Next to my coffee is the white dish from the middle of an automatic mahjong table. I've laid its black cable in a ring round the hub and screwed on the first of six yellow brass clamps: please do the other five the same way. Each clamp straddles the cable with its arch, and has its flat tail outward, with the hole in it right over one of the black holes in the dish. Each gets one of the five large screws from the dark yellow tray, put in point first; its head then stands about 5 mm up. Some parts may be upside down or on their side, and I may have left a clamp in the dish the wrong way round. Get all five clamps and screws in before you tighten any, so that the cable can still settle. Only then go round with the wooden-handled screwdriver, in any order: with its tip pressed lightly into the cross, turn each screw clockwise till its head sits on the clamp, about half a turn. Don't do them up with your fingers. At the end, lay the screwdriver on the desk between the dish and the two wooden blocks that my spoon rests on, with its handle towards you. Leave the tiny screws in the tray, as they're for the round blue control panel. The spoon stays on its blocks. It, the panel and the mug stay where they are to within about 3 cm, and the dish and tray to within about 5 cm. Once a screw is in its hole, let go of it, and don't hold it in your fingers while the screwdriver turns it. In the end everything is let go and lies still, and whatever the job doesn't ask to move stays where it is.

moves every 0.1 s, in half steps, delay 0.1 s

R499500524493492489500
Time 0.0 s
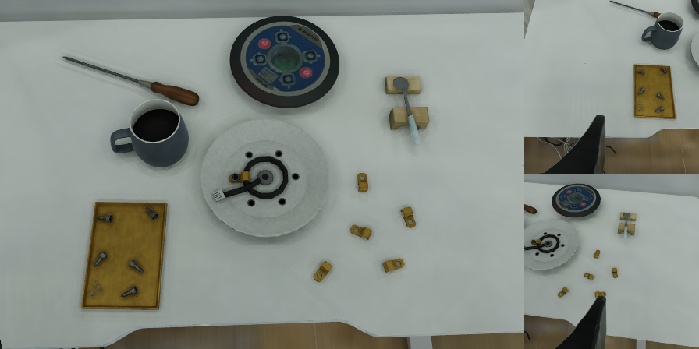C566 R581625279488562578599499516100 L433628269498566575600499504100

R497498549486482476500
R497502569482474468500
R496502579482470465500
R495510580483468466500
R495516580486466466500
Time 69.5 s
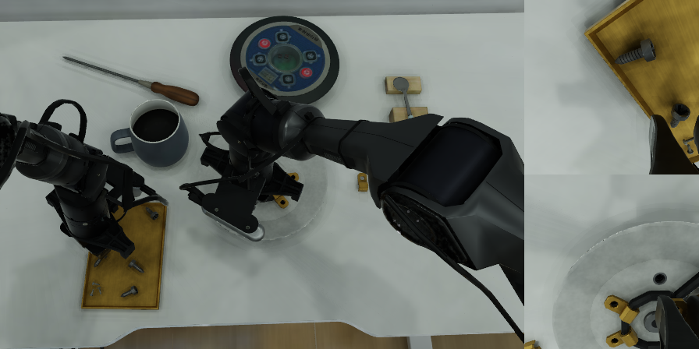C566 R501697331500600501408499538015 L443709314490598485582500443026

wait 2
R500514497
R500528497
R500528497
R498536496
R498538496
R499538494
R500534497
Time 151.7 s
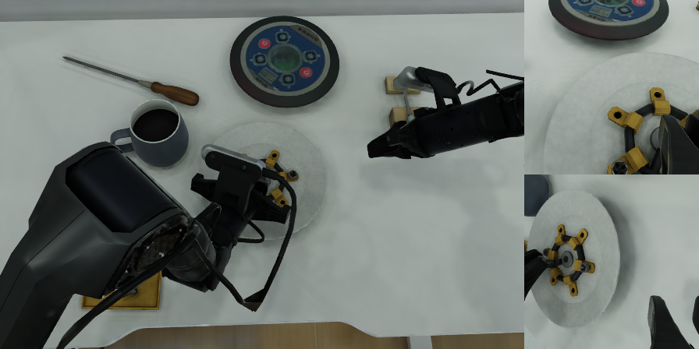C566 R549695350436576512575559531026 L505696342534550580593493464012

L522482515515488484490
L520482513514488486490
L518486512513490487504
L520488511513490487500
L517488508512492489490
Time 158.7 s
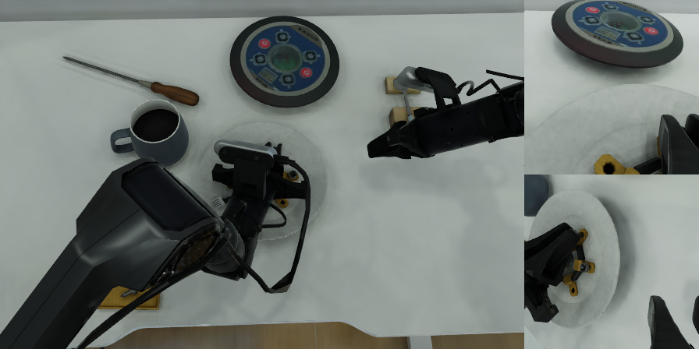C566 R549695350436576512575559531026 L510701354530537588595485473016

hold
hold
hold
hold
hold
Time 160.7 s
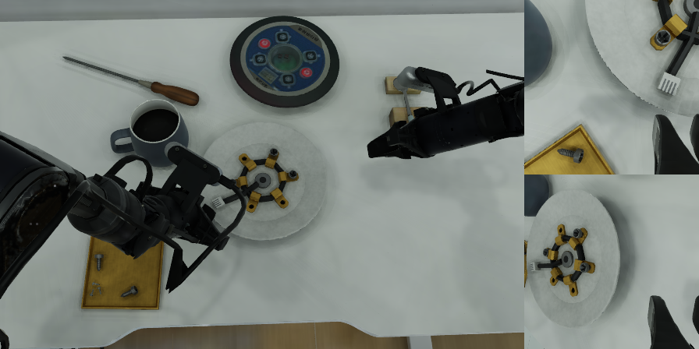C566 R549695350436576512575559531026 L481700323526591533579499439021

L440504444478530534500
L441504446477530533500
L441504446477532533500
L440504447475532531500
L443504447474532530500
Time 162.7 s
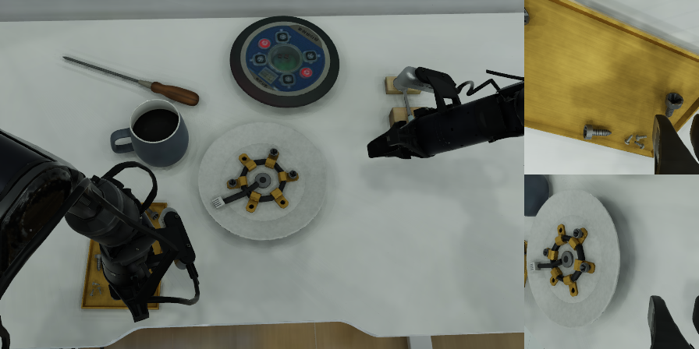C566 R549695350436576512575559531026 L457708299483598493537500407021

L505506504
L504506501
L504506501
L504506501
L503504502
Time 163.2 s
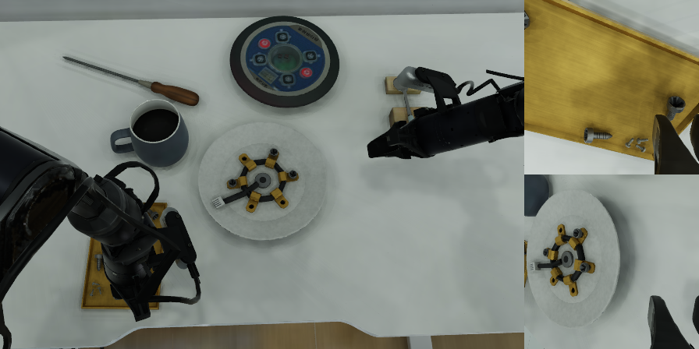C566 R549695350436576512575559531026 L457709300483598493537500407021

hold
hold
hold
hold
L505508497
L509514495
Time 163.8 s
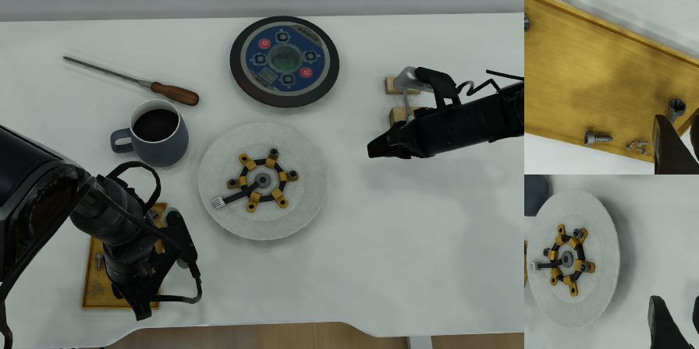C566 R549695350436576512575559531026 L457709300483598493537500407021

L511516496
L508516499
L506516499
L504512501
L503512500
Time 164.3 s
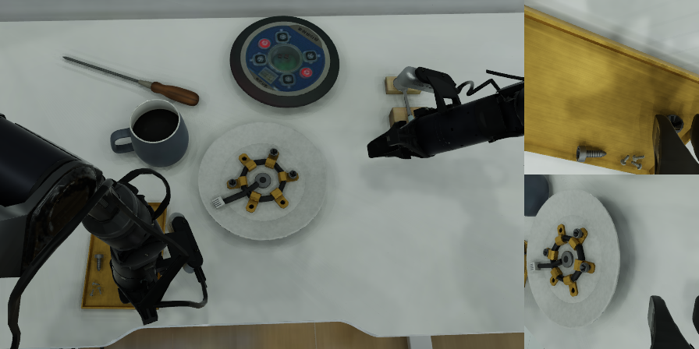C566 R549695350436576512575559531026 L459713299483598493537500407021

L502514501
L500510500
L500504500
hold
hold
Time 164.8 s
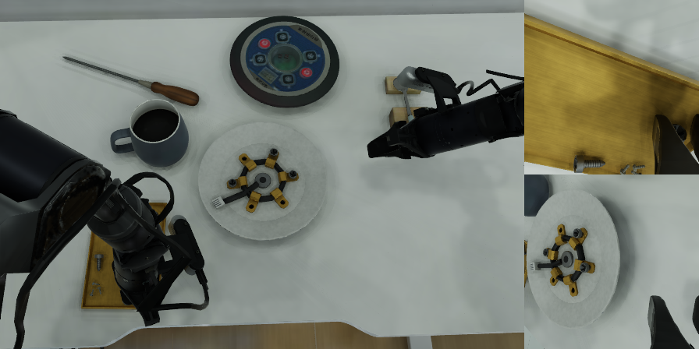C566 R549695350436576512575559531026 L459714299483598493537500407021

L499500502500498500486
L499500502500498500486
L500500500500498500495
hold
hold
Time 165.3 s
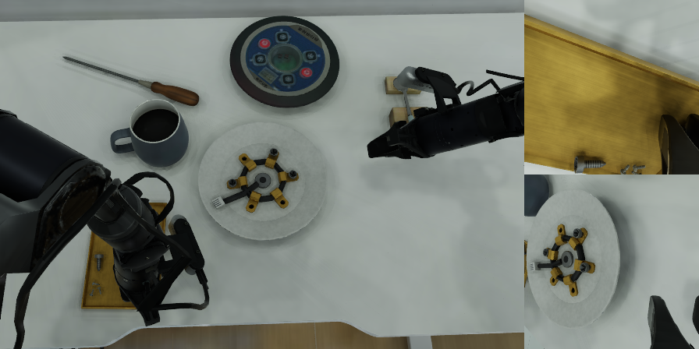C566 R549695350436576512575559531026 L459714299483598493537500407012

hold
L498454499
L500408497
L503396500501496496490
L504408495501490493490
L511446499502480484504
L513472506506470479500
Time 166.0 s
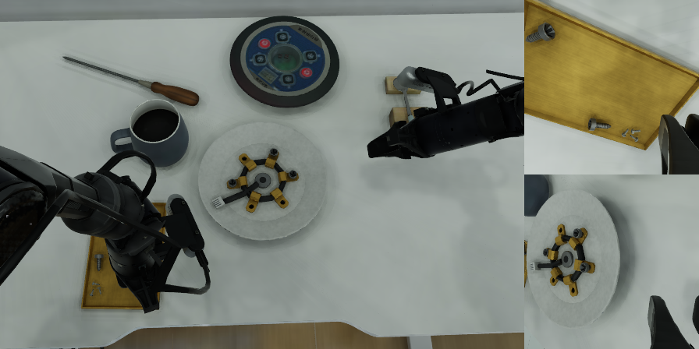C566 R549695350436576512575559531026 L462699301489599496542501409012

L519488515511464476490
L525492523516462474490
L532492528518462474504
L534492532520462475500
L534492535524462476490
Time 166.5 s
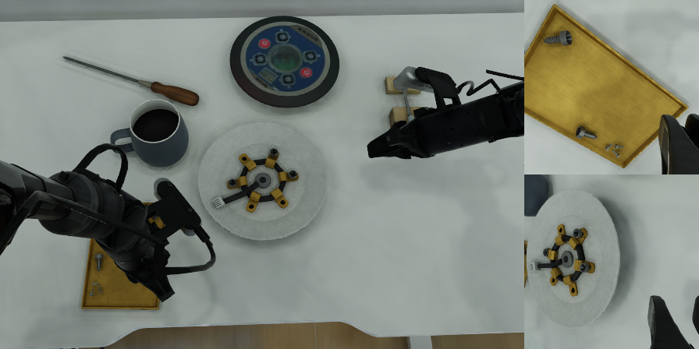C566 R549695350436576512575559531026 L467698305505600504564499423012

L537490537526462477490
L537490540524462476504
L541490538524462476500
L541492538523462475490
L541496535521462473490
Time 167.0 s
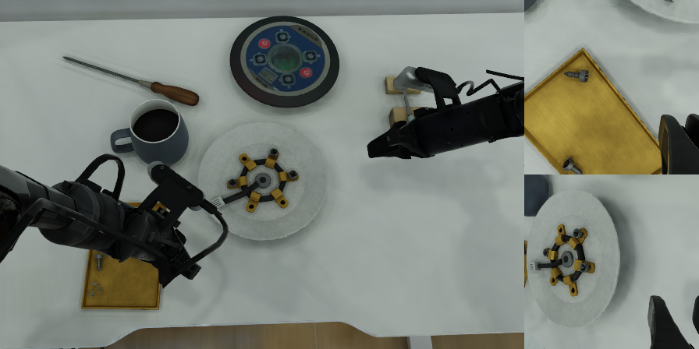C566 R549695350436576512575559531026 L475696313518595524581500442012

L541498535523464475504
L543496536526466477500
L545494540531466481490
L545494543532466485490
L542494546536468490504
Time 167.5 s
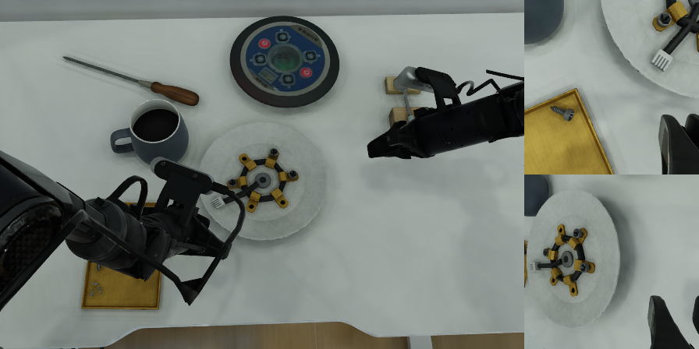C566 R549695350436576512575559531026 L483696320523587543592495461012

L543490552541470494500
L543488552544470496490
L541488551544470499490
L537486547543470501504
L534486545543470501500
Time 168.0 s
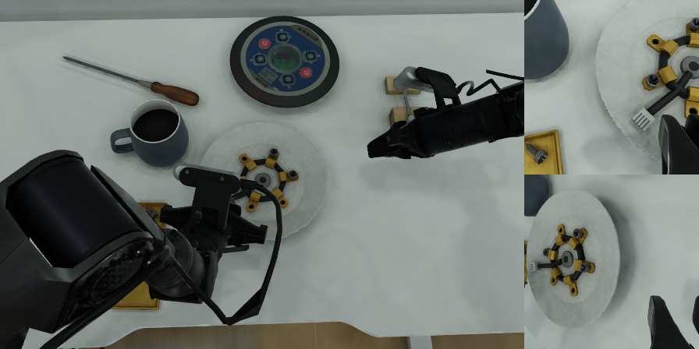C566 R549695350436576512575559531026 L493696330513569571598500482012

L530486539540470501490
L527488534536470500490
L517488526527476501504
L512488520523480500500
L509490517520482498490
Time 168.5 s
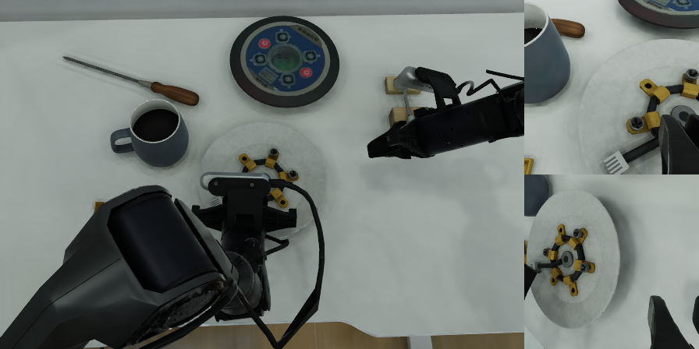C566 R549695350436576512575559531026 L499695336500553585600502499012

L510490516518482499490
L512490514517484498504
L507490511513488500500
L505494509513488500490
L507496511513488500490
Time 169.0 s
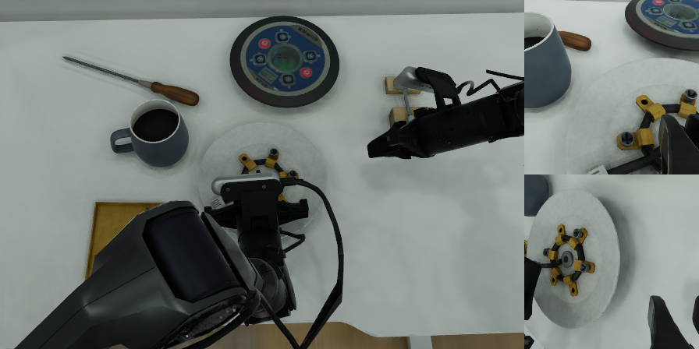C566 R549695350436576512575559531026 L501695339492544589600499509012

L507496508511490499504
L505494504507494501500
L502494501504498501490
L500492500
L500492500503498502504
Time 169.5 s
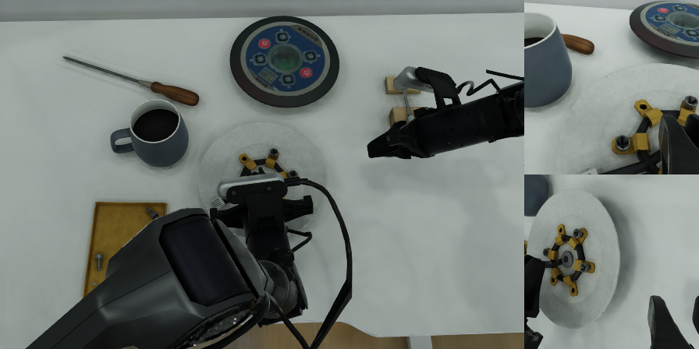C566 R549695350436576512575559531026 L502696340488540591599498514012

L500492500
L500494500502500501490
hold
L500498500500500500504
hold
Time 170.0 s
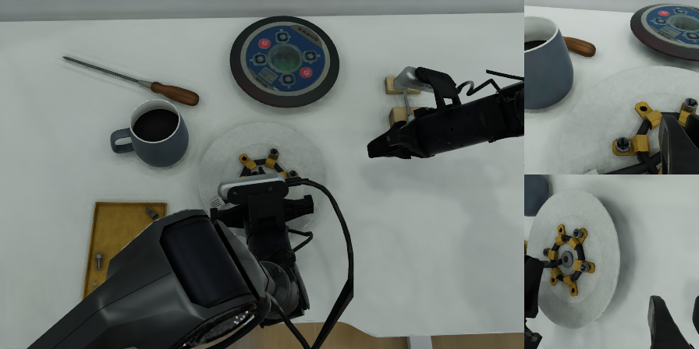C566 R549695350436576512575559531026 L502695340487539591599499515012

L494498513500500500490
L488498528
L483498540500500500504
L483500548
L491500534498502499490
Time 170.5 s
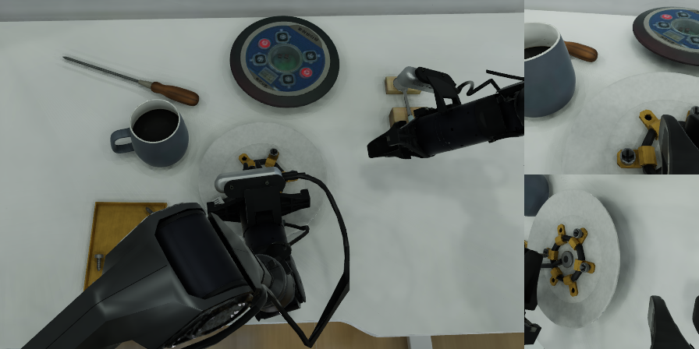C566 R549695350436576512575559531026 L499695344486538591599499515012

L494502531
L496504528498502499504
L496504528
L495504522498502499490
L496510518
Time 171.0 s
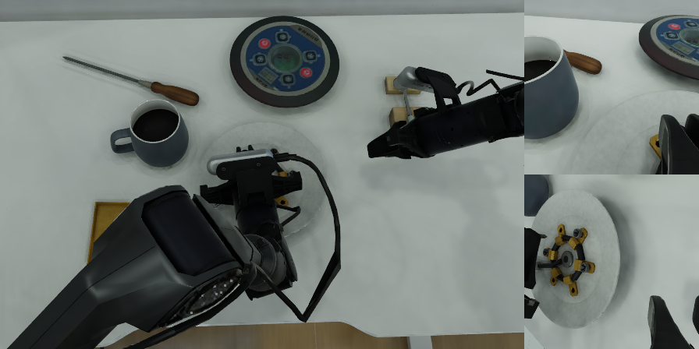C566 R549695350436576512575559531026 L498694349486538592599499515012

L496516515496502499504
L497518513
L498520512498500499490
L498522512
L499516507498502499504
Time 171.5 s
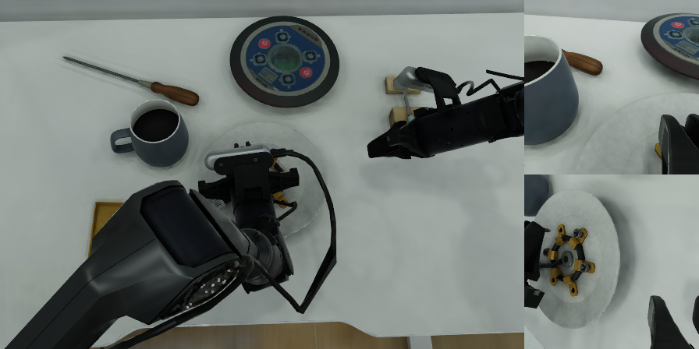C566 R549695350436576512575559531026 L497697351486538591599499515012

L499510507
L499506507498500499490
L498506506
L499506504498500499504
L498506503
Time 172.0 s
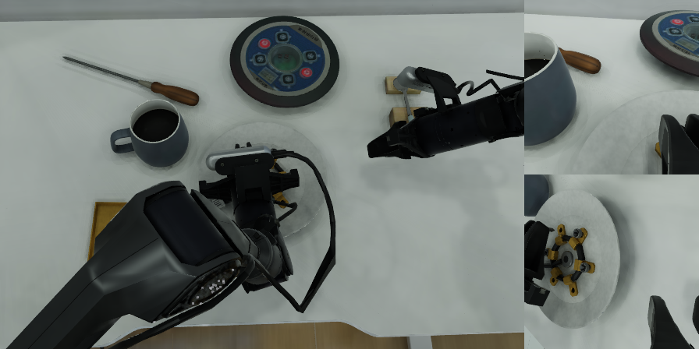C566 R549695350436576512575559531026 L497697351487538591599500514012

L498504503498500499490
L500504503
L502502501498500499504
hold
L500500500498500499490
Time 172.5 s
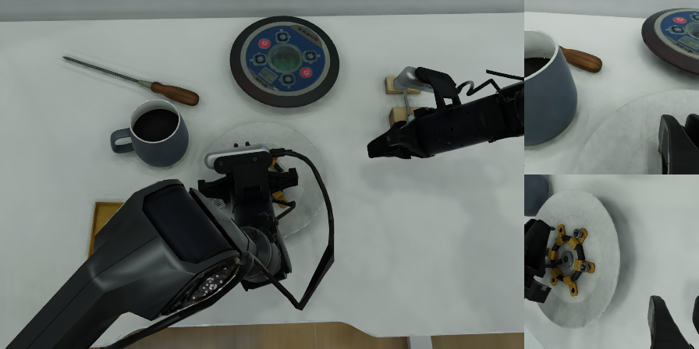C566 R549695350436576512575559531026 L497698352487539591599500514012

hold
L500498500500500500504
hold
L500498500501500498490
L503502500
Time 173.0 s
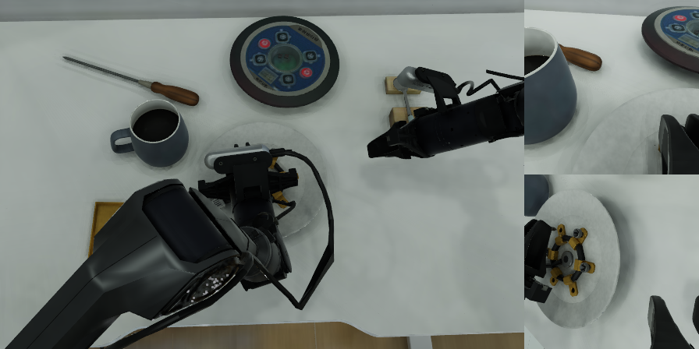C566 R549695350436576512575559531026 L497698352487540591599499514012

L507506498500500500504
L504508498
L504510498502500501490
L502512497
L502512497502500501504
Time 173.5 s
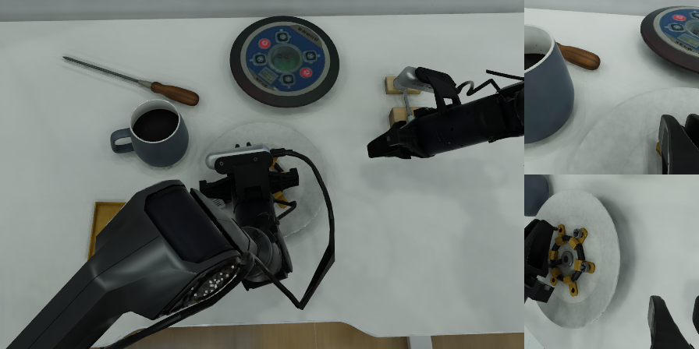C566 R549695350436576512575559531026 L497699352487539591599499515012

L502510497
L502510497502500501490
L502506497
L502502497502500501504
hold
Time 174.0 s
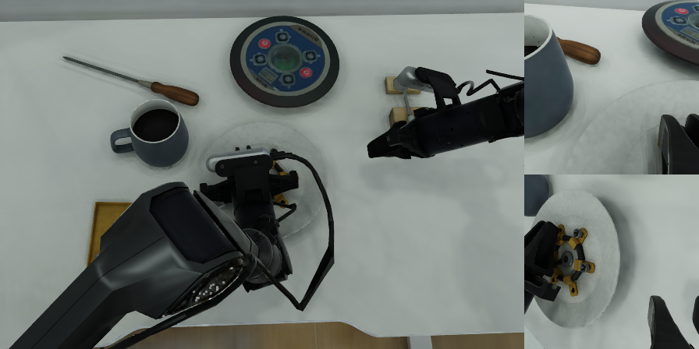C566 R549695350436576512575559531026 L497701352487540591599499515012

L502500497502500501490
hold
L502500497502500501504
L501502498
L501502498502500501490
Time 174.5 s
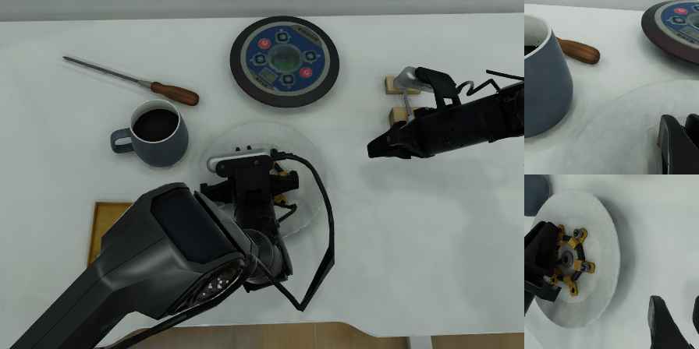C566 R549695350436576512575559531026 L498701352487539591599499515012

L501502498500500500514
L501502498500500500510
L500502500500500500506
hold
hold
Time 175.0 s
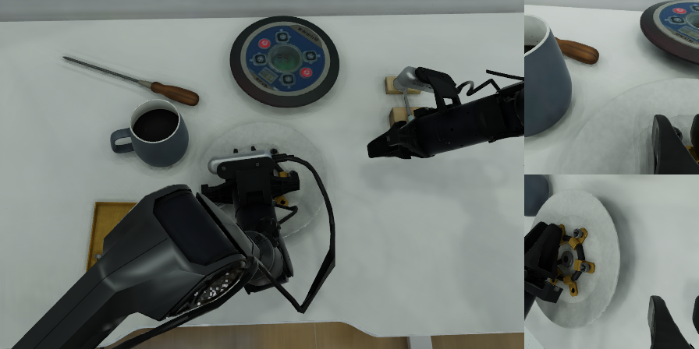C566 R549695350436576512575559531026 L498701352487539591599499514021

hold
L488486493490506497500
L476470486481510492500
L462474477469516488500
L456486472462518483500
L449500467458516479500
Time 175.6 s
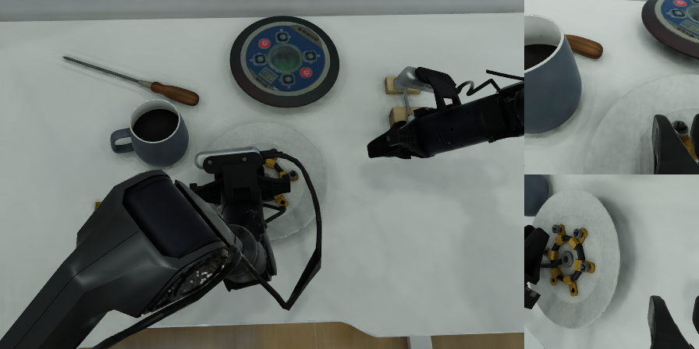C566 R549695350436576512575559531026 L494698348494549587600497509021

L450506460455514477500
L448504456455510477500
L445504454453508478500
L442504451452506480500
L439504449451504481500
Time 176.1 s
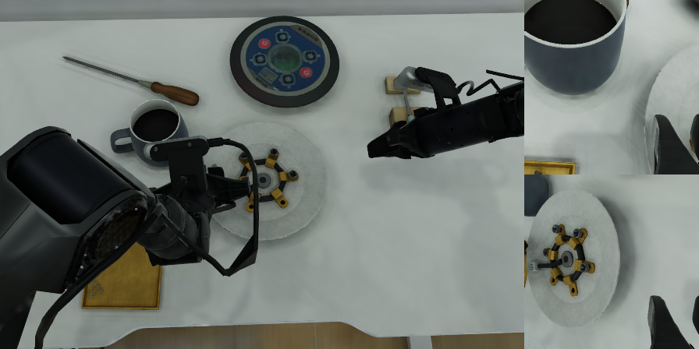C566 R549695350436576512575559531026 L481699340510575566598482506021

L434504445450502486500
L429506441448502492500
L426506436449502500500
L423506433449502506500
L443502450464502507500
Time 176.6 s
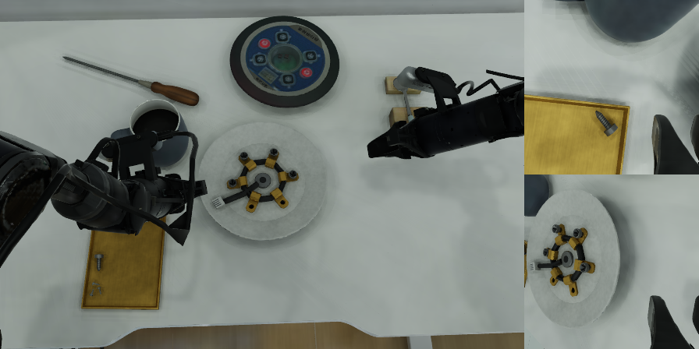C566 R549695350436576512575559531026 L467700331514592538597480513021

L441502448463502509500
L435502446460502509500
L448498456467502507500
L445496459465504508500
L439496454463506511500
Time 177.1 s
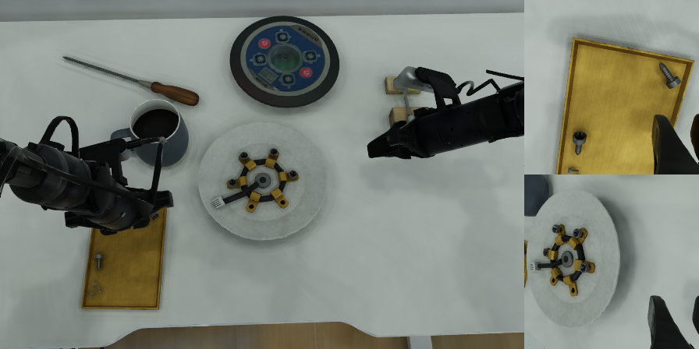C566 R549695350436576512575559531026 L457701322509598515598488518021

L433496449459510519500
L428496446457510525500
L449496462469508519500
L452504464471508523500
L455510464473510524500
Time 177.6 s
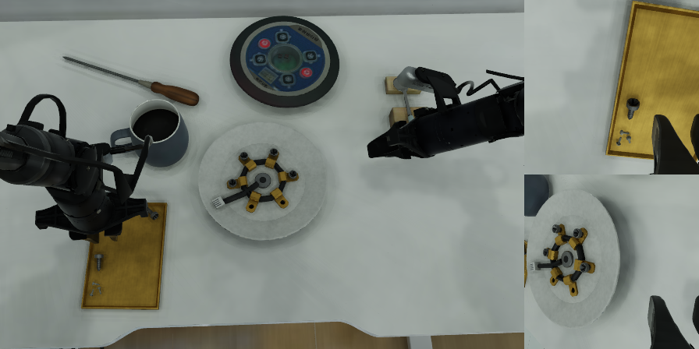C566 R549695350436576512575559531026 L447701316498600494599503512021

L456510465476508524500
L468516472481506518500
L481520479488504511500
L488522486492504507500
L490520487493504505500
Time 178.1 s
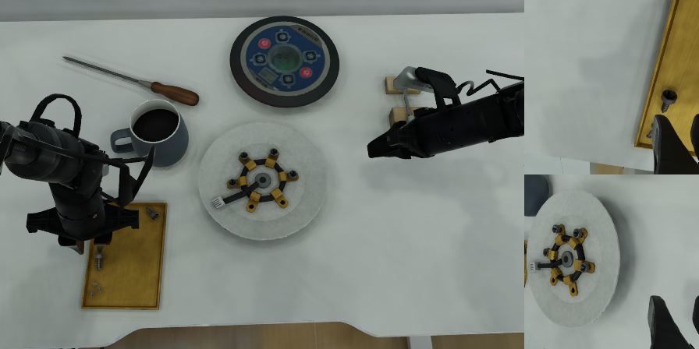C566 R549695350436576512575559531026 L442704312488598484599513508021

L493518492495502503500
L494518495
L494518495496502505500
L494516495
L494510495
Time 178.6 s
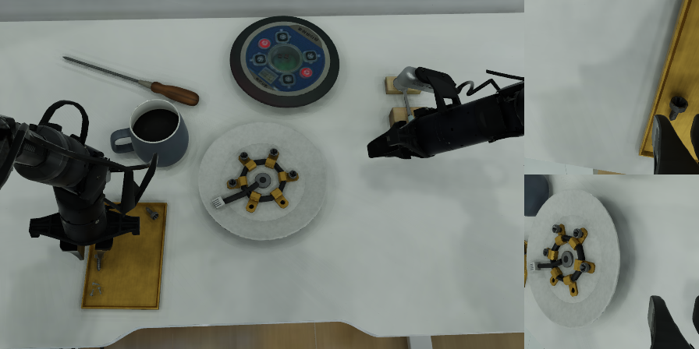C566 R549695350436576512575559531026 L441708311486597482599516507021

L495504496
L497500495
L497500495
L497500495
L495500493
L497500495
L497500495
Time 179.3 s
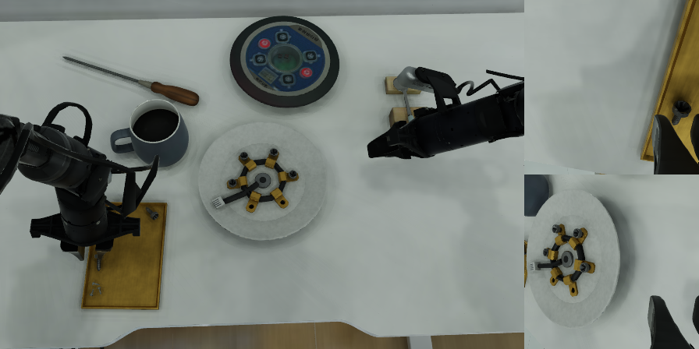C566 R549695350436576512575559531026 L441709312485597483598516507021

L498500493
L497500495
L498500496
L499500494
L498500496
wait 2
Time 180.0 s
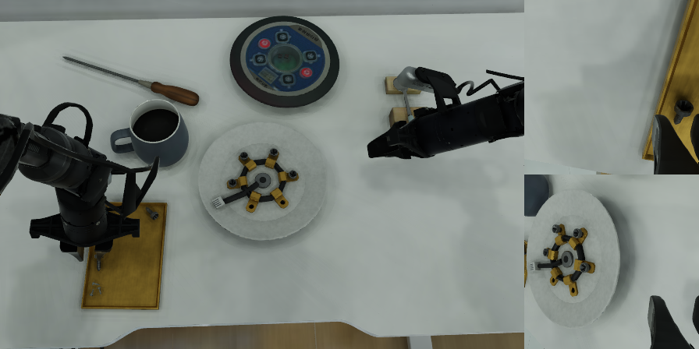C566 R549695350436576512575559531026 L440709311485597482598517507021

L505506497
L510512497
L511516499500498500500
L510516503
L509516507
L508518512
L506518515505500497500
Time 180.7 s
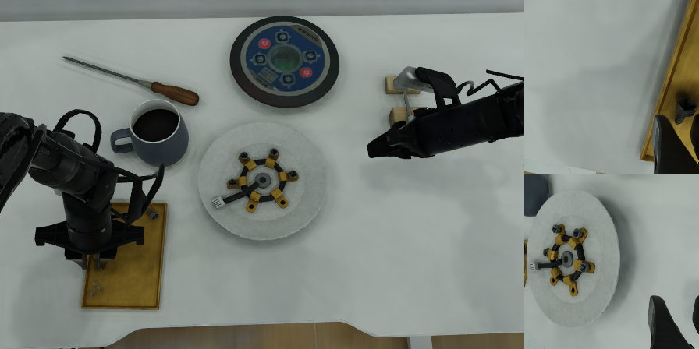C566 R549695350436576512575559531026 L441712309484596479598518507021

L506512515505500497500
L506506515505500497500
L504502514
L504502514
L504502514
L504502514
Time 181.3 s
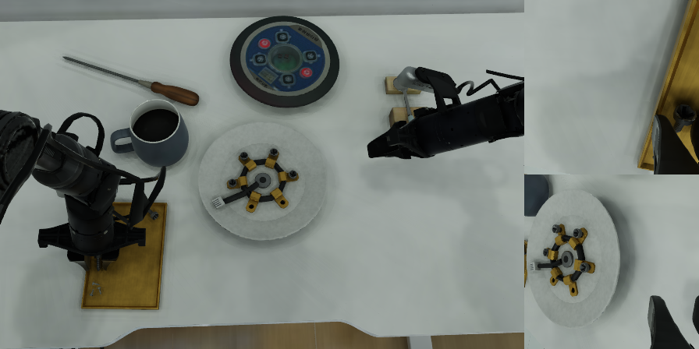C566 R549695350436576512575559531026 L442713309485597480598517507021

L503500512
L499500507
hold
hold
hold
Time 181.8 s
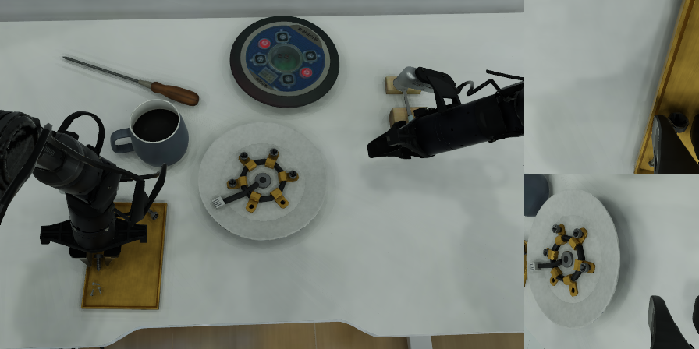C566 R549695350436576512575559531026 L442714311485597482598516507021

hold
L499500502
L500500503
L499500504
L499500504
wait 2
L497500498499498502486
L498500496499498502486
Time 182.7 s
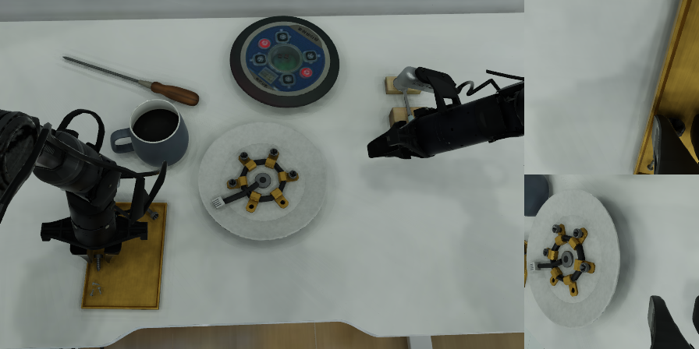C566 R549695350436576512575559531026 L442714312486597482599516507013

L498500496499498502494
L497500498499500502495
L497500498499500502495
L497500498499500502495
L499454494
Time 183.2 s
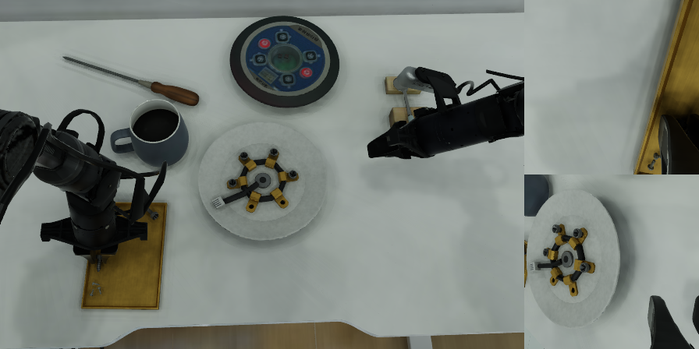C566 R549695350436576512575559531026 L442714312485597482598516507012

L501410493
L512396494505500494490
L525406497510498485490
L546444503517494475490
L559474509524494470490
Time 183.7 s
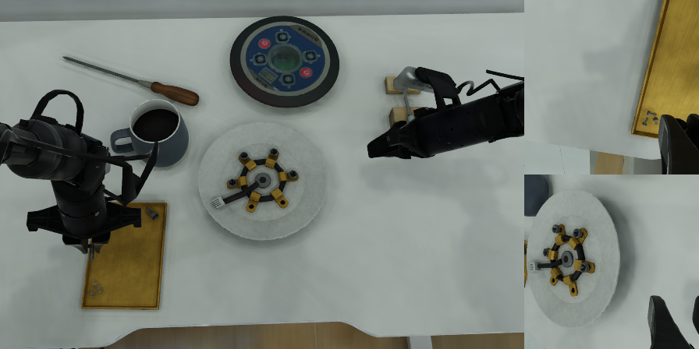C566 R549695350436576512575559531026 L444699312489598485599513510012

L572490519533494468490
L580494528540496468490
L588492534544500474490
L591490537547504479490
L564490528536504487490
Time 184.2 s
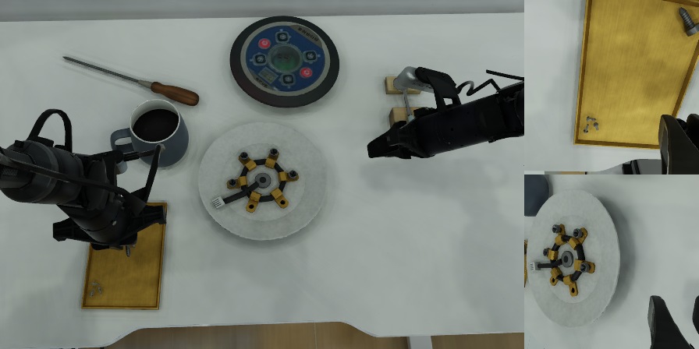C566 R549695350436576512575559531026 L458698314509600504599491515012

L564488528536506490490
L572488532540506491490
L561490526535506492490
L563490527536504490490
L570494525537504489490
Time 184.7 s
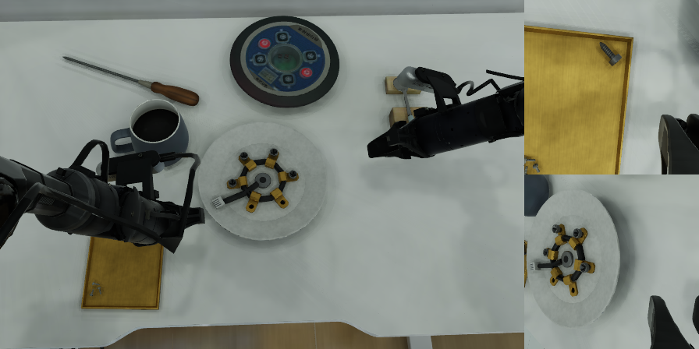C566 R549695350436576512575559531026 L471696319516595526598481507012

L559496519530504491490
L562494521535506495490
L568494523540506498490
L576492527547508505490
L578490531551508507490
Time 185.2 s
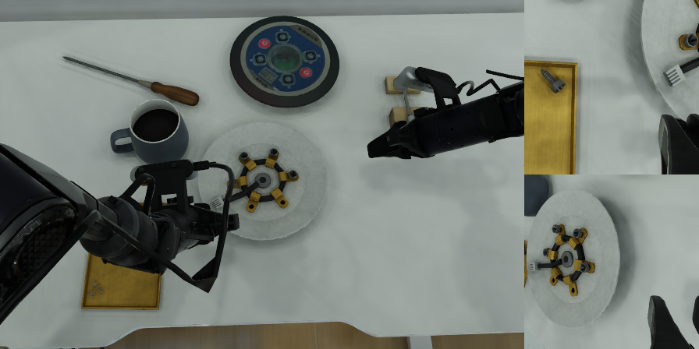C566 R549695350436576512575559531026 L486697322521585548597477498012

L577484535554506509490
L574482536553504511490
L569482532554500512490
L566482529553498514490
L562482529553494514490
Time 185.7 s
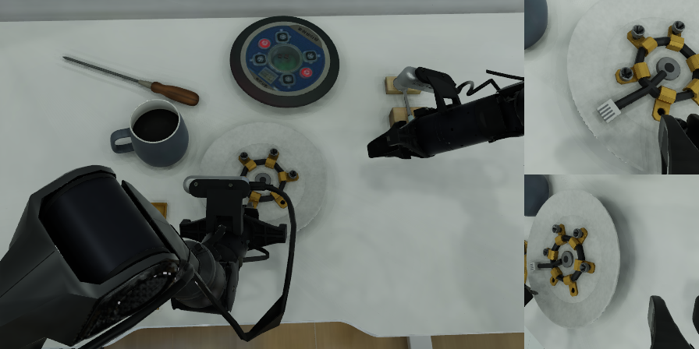C566 R549695350436576512575559531026 L501697327517567572599487489012

L557480525548492513490
L538480520537494509490
L532482515532492508490
L527484514529490505490
L528484512529492505490
